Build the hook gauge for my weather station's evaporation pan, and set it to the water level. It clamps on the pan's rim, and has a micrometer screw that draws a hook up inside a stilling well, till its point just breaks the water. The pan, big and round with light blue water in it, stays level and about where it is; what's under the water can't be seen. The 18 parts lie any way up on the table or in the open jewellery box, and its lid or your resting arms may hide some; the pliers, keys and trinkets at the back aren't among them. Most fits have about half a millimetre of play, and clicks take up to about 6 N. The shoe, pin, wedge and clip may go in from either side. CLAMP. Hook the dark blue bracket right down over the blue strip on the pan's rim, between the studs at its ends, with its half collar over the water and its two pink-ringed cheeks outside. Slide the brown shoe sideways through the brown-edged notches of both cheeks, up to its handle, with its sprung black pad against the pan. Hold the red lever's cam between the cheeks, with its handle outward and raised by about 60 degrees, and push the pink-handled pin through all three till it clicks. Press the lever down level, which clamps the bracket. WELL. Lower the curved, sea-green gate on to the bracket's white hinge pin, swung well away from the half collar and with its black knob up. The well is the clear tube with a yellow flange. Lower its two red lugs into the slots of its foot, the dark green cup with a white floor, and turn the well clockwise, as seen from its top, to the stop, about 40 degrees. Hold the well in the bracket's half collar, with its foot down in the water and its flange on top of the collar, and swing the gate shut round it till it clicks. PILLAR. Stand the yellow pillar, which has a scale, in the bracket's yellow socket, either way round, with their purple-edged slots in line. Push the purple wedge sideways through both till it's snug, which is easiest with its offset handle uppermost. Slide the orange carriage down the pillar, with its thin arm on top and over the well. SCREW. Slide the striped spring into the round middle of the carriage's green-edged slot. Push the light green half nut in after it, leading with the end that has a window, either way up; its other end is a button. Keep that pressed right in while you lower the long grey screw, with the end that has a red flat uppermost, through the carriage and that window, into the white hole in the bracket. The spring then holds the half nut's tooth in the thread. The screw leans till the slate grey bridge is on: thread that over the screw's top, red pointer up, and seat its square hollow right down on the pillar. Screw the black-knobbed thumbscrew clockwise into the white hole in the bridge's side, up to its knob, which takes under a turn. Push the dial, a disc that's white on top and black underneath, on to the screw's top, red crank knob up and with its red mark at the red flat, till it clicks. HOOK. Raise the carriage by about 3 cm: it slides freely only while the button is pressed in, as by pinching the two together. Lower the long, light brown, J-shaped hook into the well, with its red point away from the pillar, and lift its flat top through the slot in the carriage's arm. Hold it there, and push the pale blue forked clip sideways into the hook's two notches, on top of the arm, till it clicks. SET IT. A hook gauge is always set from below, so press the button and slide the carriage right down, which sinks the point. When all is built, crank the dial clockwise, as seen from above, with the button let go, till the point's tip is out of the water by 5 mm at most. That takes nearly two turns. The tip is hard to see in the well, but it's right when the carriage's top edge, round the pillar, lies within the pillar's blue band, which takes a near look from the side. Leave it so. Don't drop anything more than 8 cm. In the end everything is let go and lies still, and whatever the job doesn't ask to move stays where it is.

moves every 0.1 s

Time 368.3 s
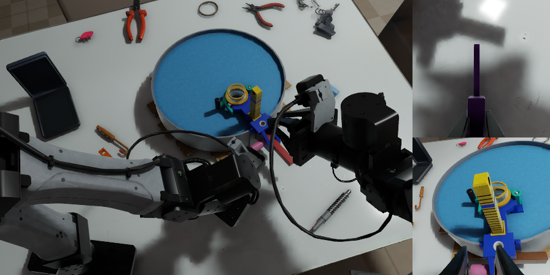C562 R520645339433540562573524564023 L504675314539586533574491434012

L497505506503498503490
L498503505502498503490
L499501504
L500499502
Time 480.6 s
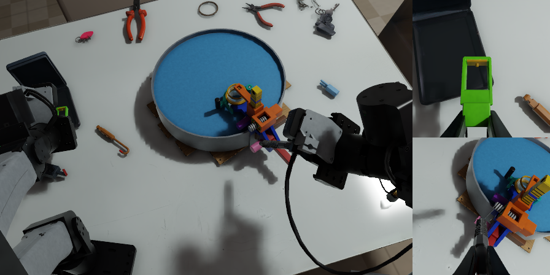C562 R524639322433561543531470590009 L410665351489573568599503513018

R493519487491479509491 L539489509501513499490
R494516486493479511491 L539490506501513499490
R496514487494480513491 L539490504501513500490
R497513486494481514491 L539491502501513500490
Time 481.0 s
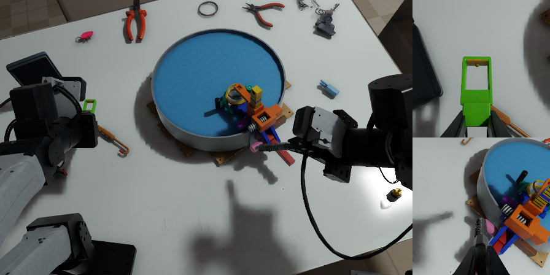C562 R525642324423556531521477595009 L425663353502572570600503494018

R498516485494481515491 L539491500501513499490
R500518485495482516491 L539491497501513499490
R502520484495483516491 L538491496500513499490
R499513483496486513491 L538491494500513499490
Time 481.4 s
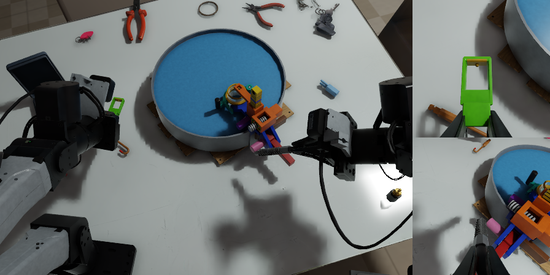C562 R528648325415548521514481597009 L440660352515571569597503476018

R495506482497489510491 L538491492501513499490
R494501484498492507491 L537491491501513499490
R495502486496494505491 L537492488500513499490
R496504487496495504491 L537492486500513499490
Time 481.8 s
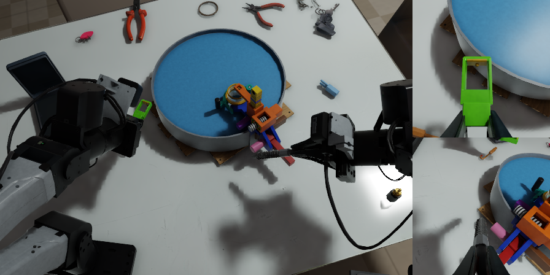C562 R527648323412544518510480598009 L454658348529570566591503458018

R497504487496495504491 L536492486500513499490
R497504489496496503491 L534492484500513499490
R498502493497497502491 L534493483500513499490
R499501496 L534494482500513499490
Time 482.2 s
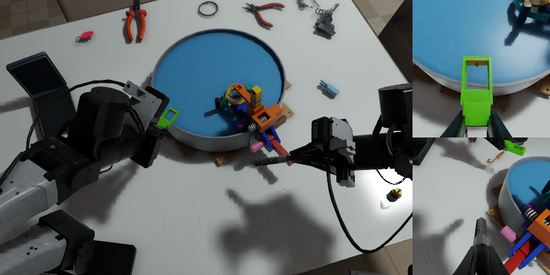C562 R526648321410542513507483598009 L467656342541569560581502442018

R500501498 L534494481500513499490
L534495480500513499490
L534496479499513500490
L536500482499512500490
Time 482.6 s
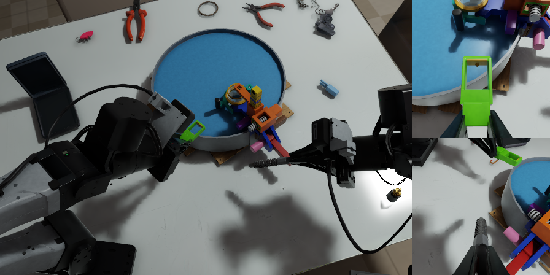C562 R526648320410542512506484599009 L480654333553567552569502427018

L536503485499511500490
L532507486498509501490
L524507489498507501490
L521503500499503500490
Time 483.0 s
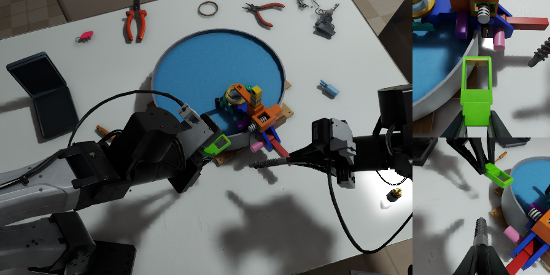C562 R526649320410542512506484599009 L489657328558569544560502420018

L518503508
L515504510
L512504508
L510503507
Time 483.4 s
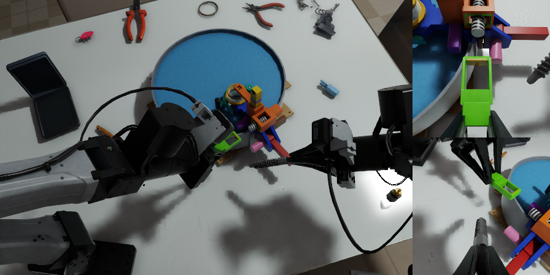C562 R526649320410542512506484599009 L495658331558569543559501419018

L507502505
L507501505
L508500506
L509500507
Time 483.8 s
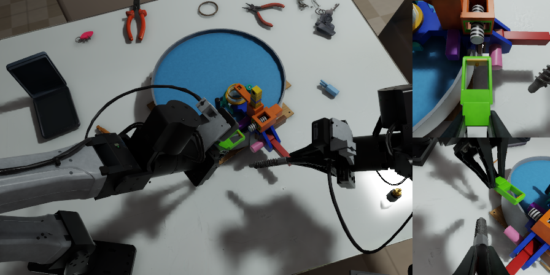C562 R526649320410542512506484599009 L496659332558569543559501419018

L509500507
L506501506
L504501504
L502501503
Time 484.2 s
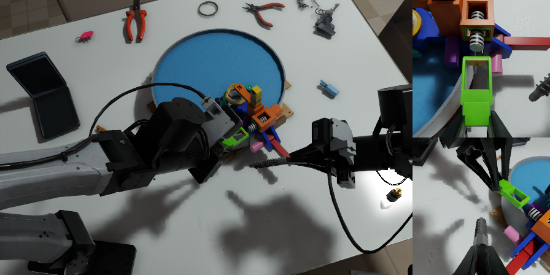C562 R526649320410542512506484599009 L498659333558569544559501419018

L502501503
L502501503
L502501503
L501500502
hold
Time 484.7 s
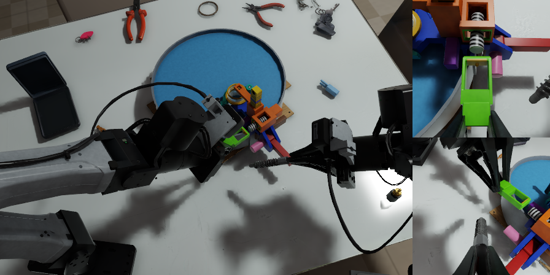C562 R526649320410542512506484599009 L499659333558569543559501419018

hold
hold
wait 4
L503502501500501501490
L506503503
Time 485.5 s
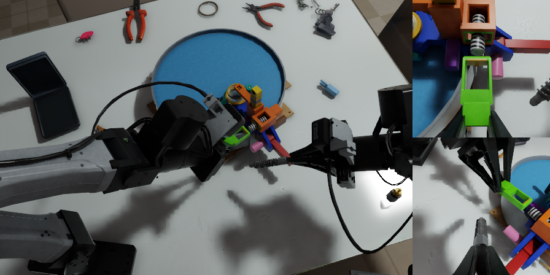C562 R526649320410542512506484599009 L499659334557569543559501420018

L507502505
L507500505500501501490
L506499504
L506499504
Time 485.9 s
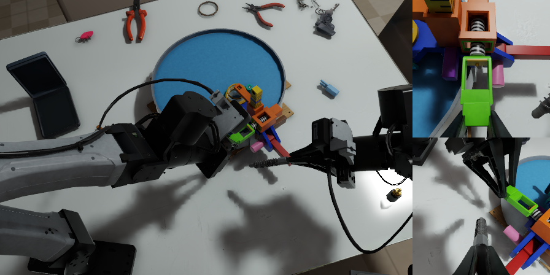C562 R526649320410542512506484599009 L501659335557570543559501420018

L506501504
L505500503
L505499503
L504499503
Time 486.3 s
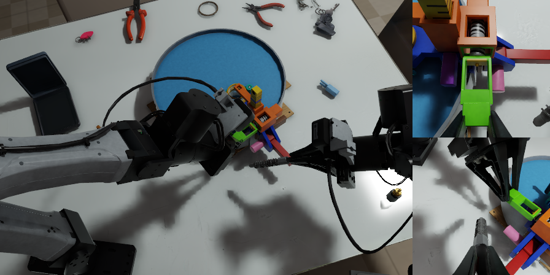C562 R526649320410542512506484599009 L503660336557571543559501420018

L503499502
hold
hold
hold
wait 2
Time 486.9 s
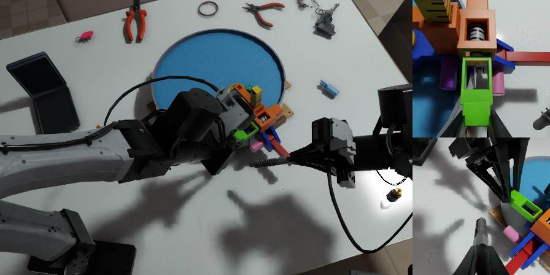C562 R526649320410542512506484599009 L503660337557570543559501419018

hold
hold
hold
hold
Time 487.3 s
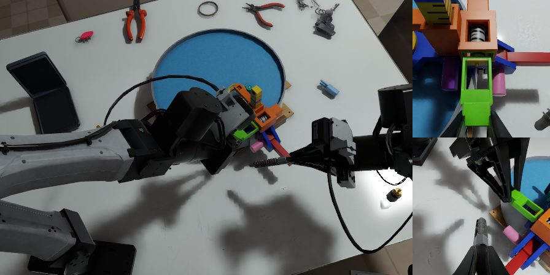C562 R526649320410542512506484599009 L503659337557570543559502419018

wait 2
L501500500
L502500500
L503500501
L503500501
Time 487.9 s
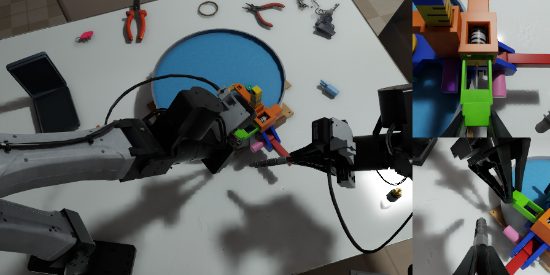C562 R526648320410542512506484599009 L504660337557570543559502419018

L504500501
L504499501
L503499501
L502499501
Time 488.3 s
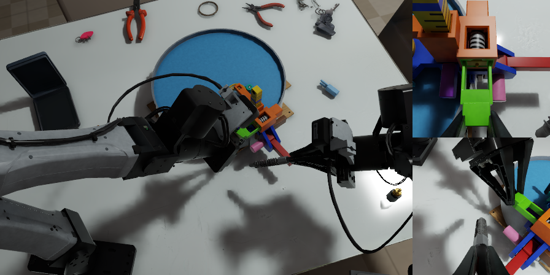C562 R526648320410542512506484599009 L505660338557570543559502419018

hold
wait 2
L502499501
L505499503
L506500504
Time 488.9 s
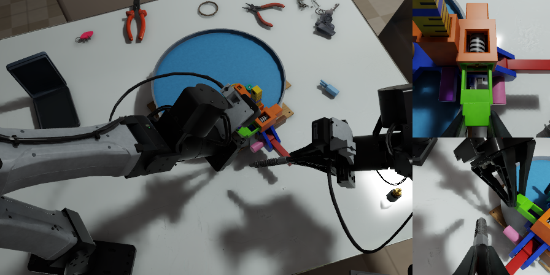C562 R526648320410542512506484599009 L506660339557570543559502419018

L506500504
L504500502
hold
hold
